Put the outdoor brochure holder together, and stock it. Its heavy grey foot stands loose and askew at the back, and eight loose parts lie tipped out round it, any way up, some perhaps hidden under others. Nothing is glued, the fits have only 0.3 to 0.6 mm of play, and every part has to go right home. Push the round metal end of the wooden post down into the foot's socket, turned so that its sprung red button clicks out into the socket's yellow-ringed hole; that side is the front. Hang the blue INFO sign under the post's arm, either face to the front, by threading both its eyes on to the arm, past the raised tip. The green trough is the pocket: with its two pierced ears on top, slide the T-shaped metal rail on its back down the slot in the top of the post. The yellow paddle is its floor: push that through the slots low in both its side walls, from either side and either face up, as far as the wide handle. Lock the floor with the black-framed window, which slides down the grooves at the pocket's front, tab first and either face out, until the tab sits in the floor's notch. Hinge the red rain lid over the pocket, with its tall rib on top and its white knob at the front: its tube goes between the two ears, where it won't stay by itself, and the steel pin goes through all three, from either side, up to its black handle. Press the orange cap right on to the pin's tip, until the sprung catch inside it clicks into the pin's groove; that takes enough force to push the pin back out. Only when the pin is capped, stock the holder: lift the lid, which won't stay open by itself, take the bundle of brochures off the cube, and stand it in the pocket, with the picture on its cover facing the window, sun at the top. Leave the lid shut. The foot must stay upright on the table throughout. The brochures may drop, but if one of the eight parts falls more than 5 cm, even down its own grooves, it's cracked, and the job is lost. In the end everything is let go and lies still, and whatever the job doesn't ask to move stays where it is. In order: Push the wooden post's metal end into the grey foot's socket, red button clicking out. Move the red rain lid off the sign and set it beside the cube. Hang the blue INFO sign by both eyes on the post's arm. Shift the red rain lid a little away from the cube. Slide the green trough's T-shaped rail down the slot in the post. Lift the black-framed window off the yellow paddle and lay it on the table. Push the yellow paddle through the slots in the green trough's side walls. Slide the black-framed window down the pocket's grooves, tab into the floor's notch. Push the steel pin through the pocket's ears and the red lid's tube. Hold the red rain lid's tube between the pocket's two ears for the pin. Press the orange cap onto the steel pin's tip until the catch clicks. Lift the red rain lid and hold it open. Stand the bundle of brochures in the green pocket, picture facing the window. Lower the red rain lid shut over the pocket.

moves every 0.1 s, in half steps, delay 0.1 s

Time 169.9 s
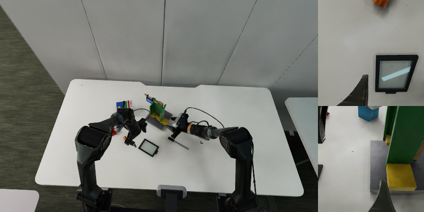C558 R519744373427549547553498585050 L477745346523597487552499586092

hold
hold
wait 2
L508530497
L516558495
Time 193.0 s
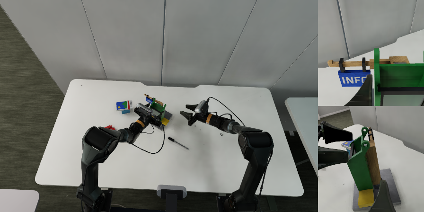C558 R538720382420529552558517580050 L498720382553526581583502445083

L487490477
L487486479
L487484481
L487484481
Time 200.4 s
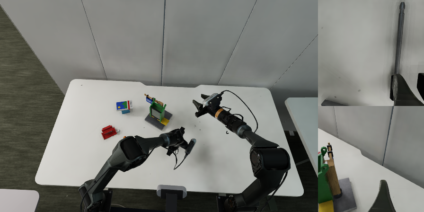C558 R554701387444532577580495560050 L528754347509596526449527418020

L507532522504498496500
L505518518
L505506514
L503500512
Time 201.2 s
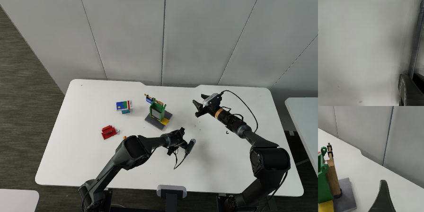C558 R554701387444532577580495560050 L529759349510596527449528419007

L498500506500498498495
L498500504500500498495
L498500500500500500495
L498468496
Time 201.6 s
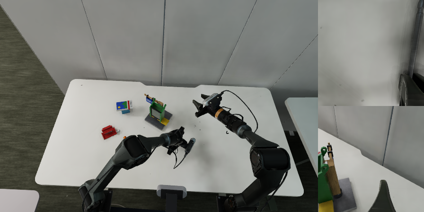C558 R554701387444532577580495560050 L529759350511595528451530418005

L498436494
L498442494
L502456494
L504476494
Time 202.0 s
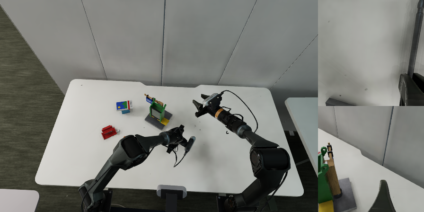C558 R554701387444532577580495560050 L528754351509596528450529418005

L506484494
L506484494
L506484494
L506486496
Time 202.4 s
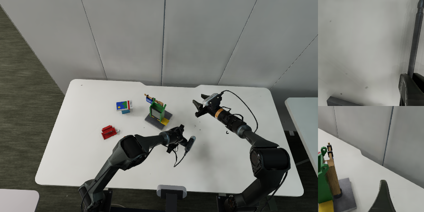C558 R554701387444532577580495560050 L528753351509596528450529418005

L504492498
L502496500
hold
hold
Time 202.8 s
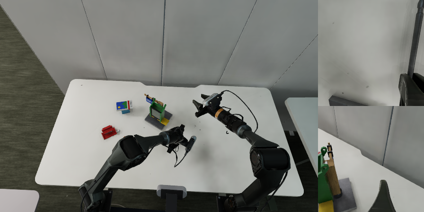C558 R554701387444532577580495560050 L528752350510596528450529418005

hold
L502500500500494496495
L504500500497488490495
L508498499495476482495
L510500497494466476495
L508500497492460472495
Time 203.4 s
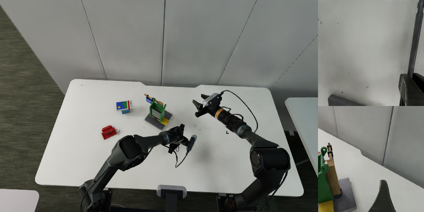C558 R554701387444532577580495560050 L529751350513595528458531415005

L508500499492458470495
L508500499490458471495
L508498499490456469495
L508498499490458469495
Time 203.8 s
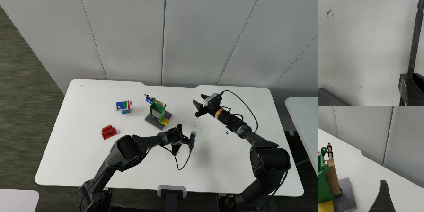C558 R554701387444532577580495560050 L531750348520594527478532408005

L508498499488458469495
L508496501488458471495
L506496502488458471495
L506494502486458471495
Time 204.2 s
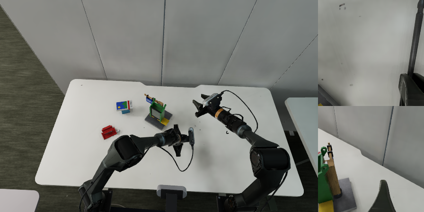C558 R554701387444532577580495560050 L532749347529591528508527404005

L506494502486458469495
L504494502486458469495
L502492504486458469495
L502492504486458469495
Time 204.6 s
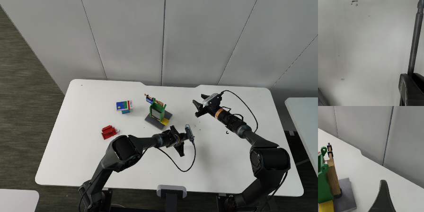C558 R554701387444532577580495560050 L533748346536589528530518406005

L502492504484458469495
L500492506484460469495
L498490506484460469495
L496490506484460469495
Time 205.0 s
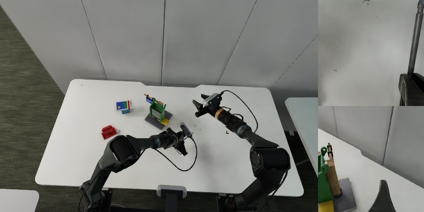C558 R554701387444532577580495560050 L534747346544585530553502416005

L497488508484458469495
R507500510500506496480 L497488508484458471495
R515502521501512492480 L495488510484460471495
R530512536499522484491 L491488511484460469495
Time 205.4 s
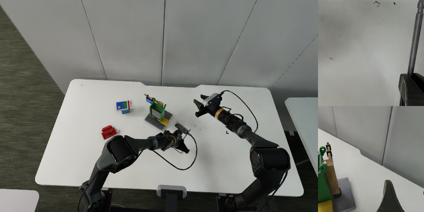C558 R555701387446533578581494558035 L534745345550580533570486430005

R543516545499530478500 L489490511484460469495
R545532543492532472500 L489488511484460469495
R544546535484532471500 L489488511486464469495
R535558522476528471500 L487488513486464469495
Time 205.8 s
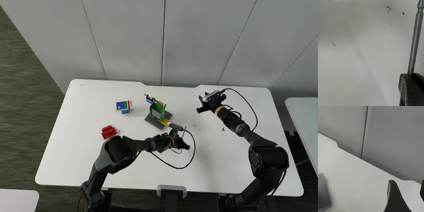C558 R563703393464540585588484544031 L533744345553576537580468449005

R529564510470524474500 L487488513486462469495
R512570493463516478500 L485486513484462469495
R499572482459510481500 L481486513484462469495
R480572469455502485500 L479486513484462467495
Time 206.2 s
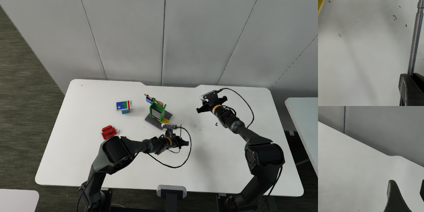C558 R568713394483558580591478536031 L532742346557571542582452469005

R469570460453496489500 L477488513484462467495
R453564451454486495500 L475488514486462467495
R440558446456482501500 L475488514486462469495
R451540461470484502500 L481490513491474479495
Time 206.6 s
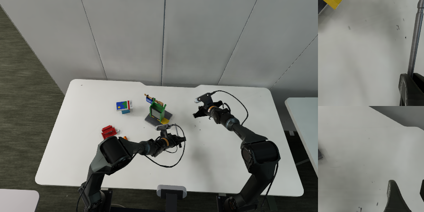C558 R566723388487575565589481540031 L529741346559566547578438489005

R447532459472482504500 L479490513491474479495
R439528456472480506500 L477490513490472477495
R446522463476482506500 L479492511493476478495
R439518458477478510500 L475492512492474476495
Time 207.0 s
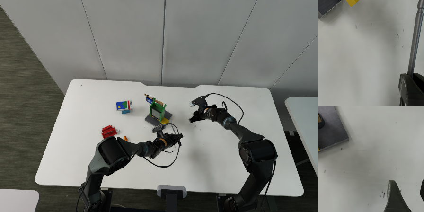C558 R558728381480585549586491551031 L527739347559562552571429505005

R433516452475476512500 L473490512490472475495
R441512460479478509500 L475492512493476478495
R435508456481476511500 L473492514493474478495
R429504452479474515500 L469492514492472476495
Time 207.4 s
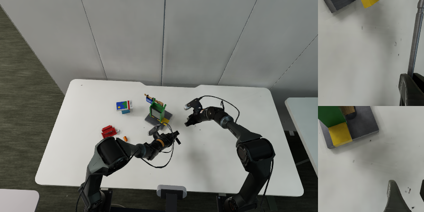C558 R548730373469589534579504561031 L524738348558558557559422520005

R439504460483476513500 L471492512493476478495
R435498456483474515500 L469492512493474478495
R429492452483472517500 L465492512492472476495
R439492458487476515500 L469494510495476478495
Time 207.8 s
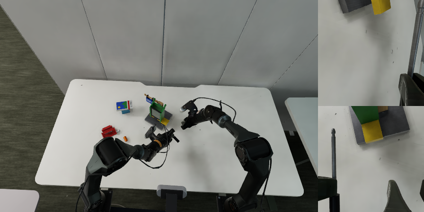C558 R539730367458588522570516569031 L520737349556555562546417531005

R435488456487474519500 L467494510492474476495
R431484452485472521500 L463492510492472474495
R441486460487474519500 L467492510495476478495
R439478456489472521500 L461494511495474478495
